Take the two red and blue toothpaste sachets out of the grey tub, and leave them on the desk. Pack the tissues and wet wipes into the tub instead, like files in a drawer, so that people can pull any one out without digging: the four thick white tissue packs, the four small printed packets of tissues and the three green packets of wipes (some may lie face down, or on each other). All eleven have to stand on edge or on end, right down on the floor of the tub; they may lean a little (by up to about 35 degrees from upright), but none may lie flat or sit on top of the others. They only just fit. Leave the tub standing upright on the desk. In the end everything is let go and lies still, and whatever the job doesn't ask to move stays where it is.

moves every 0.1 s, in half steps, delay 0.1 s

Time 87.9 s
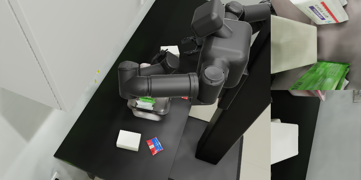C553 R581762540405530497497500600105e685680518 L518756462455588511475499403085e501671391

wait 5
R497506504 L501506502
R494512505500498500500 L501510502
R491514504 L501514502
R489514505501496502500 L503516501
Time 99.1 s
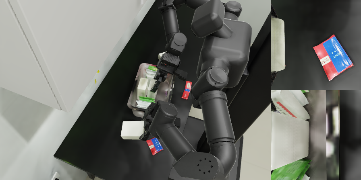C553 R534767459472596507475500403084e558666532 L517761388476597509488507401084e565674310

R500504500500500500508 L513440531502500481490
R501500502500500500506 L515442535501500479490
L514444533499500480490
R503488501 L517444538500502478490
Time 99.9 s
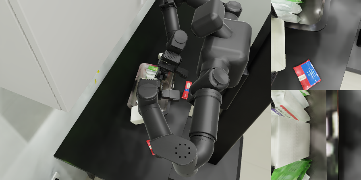C553 R535761460473596507475500403091e563663537 L529739403513599509492510401084e541665317

R467464564485496514500 L524454548496506470490
R472482608484498517500 L525458550496506470490
R472490628481496521500 L526460552495506471490
R492506645486496521505 L526466552494508470490
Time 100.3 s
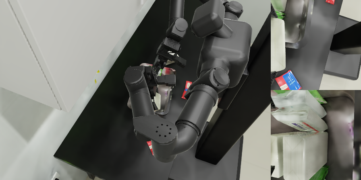C553 R529756476461592492482484403091e583657552 L536730413536593505490509401084e526658328

R503512648488494521505 L527470554493510468490
R524520642492492520508 L529478553492510466490
R532522640496492520505 L529482553492510466490
R551524629500488518507 L530490552489510465490
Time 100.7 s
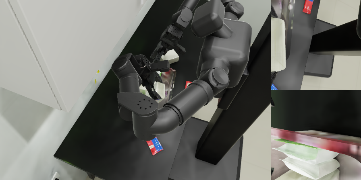C553 R532759503448584482494476403098e620661561 L542725424558582498486507401084e513653345

R561526626502488517505 L530496550487512466490
R570526613504486516506 L527506549487512466490
R576526607505484515500 L526514547487512464490
R584524596509482513505e630554415 L521524537488512468490
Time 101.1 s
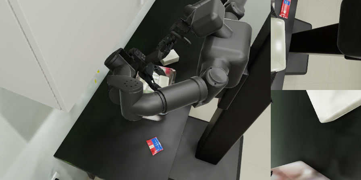C553 R546765525441578476512479403104e653672553 L548725434575564486479503402084e504657363

R599532591513482512500e605524420 L514532529489510474490
R607534576513478509500 L508530516492506484490
R618542566516474505500 L506524508496502493490
R605544548517476503500 L504510503
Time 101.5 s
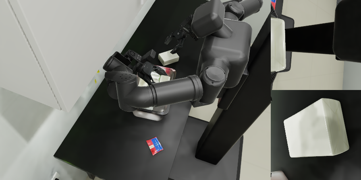C553 R565771541440575473532492405107e671676540 L549731437582554479475500403084e501665374

R590546533516480501500
R554538513510486502500 Le498488510
R529534504504494498500 Le497486513
R508516498
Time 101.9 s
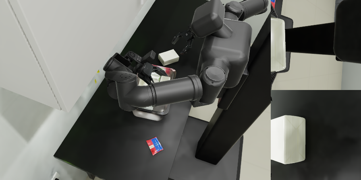C553 R578778545442577474541500409107e675674536 L550731437582553479475500403084e501665375

hold
hold
hold
hold
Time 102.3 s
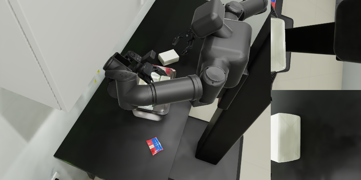C553 R578779545442577473541500409107e675674537 L550731437582554479475500403084e501664376

hold
hold
hold
R500508500 L501504497
R498514501 L504506494502500504490
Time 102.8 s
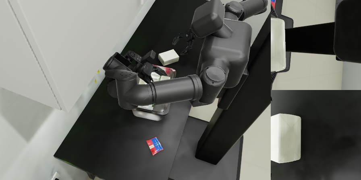C553 R577779545442577473542500409107e674675537 L550731437582554479475500403084e501664376

R499518503 L504510491501500506490
R498518501 L504510491501500506490
R497518499 L503510492501500506490
R497518499 L501510493
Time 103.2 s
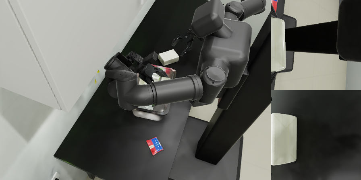C553 R577782545442577473542500409107e673676538 L551733436579557479474501403084e501663374

R497518499 L500512496501500506490
R497518499499500503500 L502514495501500506490
R497518499 L503512496
R498520501 L501512497
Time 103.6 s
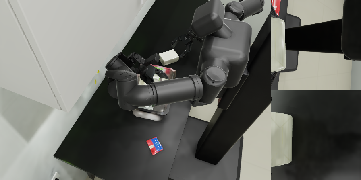C553 R576786545441576473542500409107e671678540 L551735435577560479474500403084e501663374

R497518499 L501514497
R496518497 L501516497
R497510499 L502510499
L502504499
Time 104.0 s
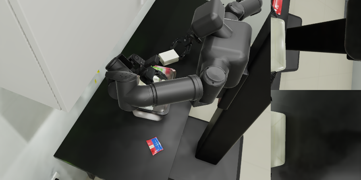C553 R575789545441576473542500409107e670679540 L551738435577560480474500403084e501664374

hold
hold
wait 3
R502502499500500500460
R502502499500500500460
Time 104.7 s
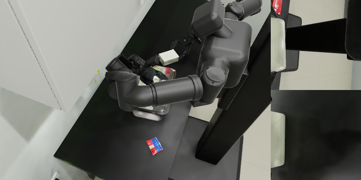C553 R575789545441576473542500409104e670679541 L551738435577560479474500403084e501664374

R500500500500500500460
R500500500500500500475
R500500500502500499479
R500500500500500500479
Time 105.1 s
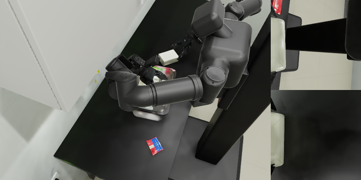C553 R575789545441576473542500409084e670679541 L551738435577560479474500403084e501664374

R502500499500500500479
R502488499
R499474498
R501444493493510495490 L500512500
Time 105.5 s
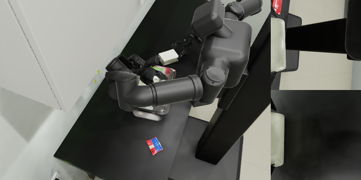C553 R575786545441576473542500409084e671677539 L551738435577560479474500403084e501665374

R502422486487518491490 L500524500
R495402464482526487490 L500550500
R495394446478532482490 L500570500501498502490
R490396431478528479490 L504576498
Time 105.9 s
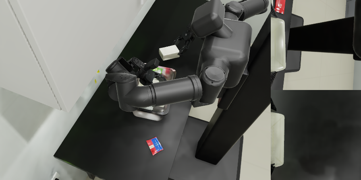C553 R576769538445579473522483404084e676673536 L551747435577561480475501403084e501669376

R488408428479524477490 L504570498
R484422432482516478490e478500527 L503560501
R480434443488510481490e463498543 L501554502
R482448451491506482490 L501542502
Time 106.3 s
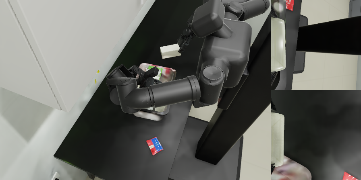C553 R574754523455584469503467406084e674671538 L551759435577561481475501403084e502677379

R484452450490504480490 L503534501
R484456450491504478490 L501522502
R483458448493504477490 L500514500
R486460440493502472490 L500506500500500500514
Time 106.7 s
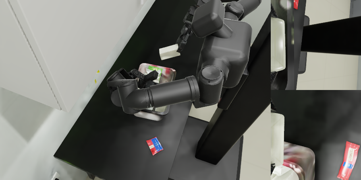C553 R571745512467587464493460409084e661668549 L551764435577561481475501403084e503681381

R486460433492500470490 L500502500500500500508
R482460424494498465490 L501500502500500500506
R481458418495498460490
R477458409497494454490 L496490502
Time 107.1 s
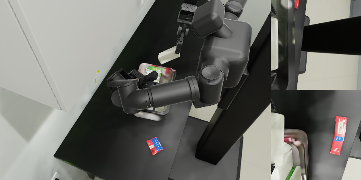C553 R568736497489591460481458411084e638663559 L551764435577561481475501403092e503680381

R477460404501490448490 L490478503
R475466405505488444490 L476456501
R472472409510486444490 L465440497
R470486419516486443490 L447424480503500501504
